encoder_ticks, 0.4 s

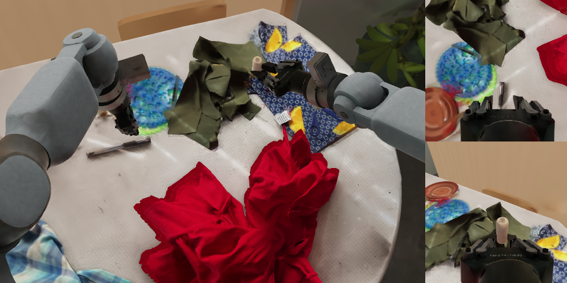R joints 7 30 -76 82 82 -5 -5, 657 -290 93, 73 38 -57, 47 -88 0, 20. L joints -35 -87 114 -52 -70 22 56, 610 14 111, 1 -15 -99, -100 4 -1, 39. Camera 85 26 1236, 36 -13 -93, -34 -94 0
2132,2390,1187,2975,2977,1994,1996,20,1649,1058,3346,1462,1248,2297,2680,39

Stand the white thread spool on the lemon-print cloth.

2106,2388,1210,2878,2977,2004,1928,0,1696,1078,3341,1496,1366,2260,2717,30
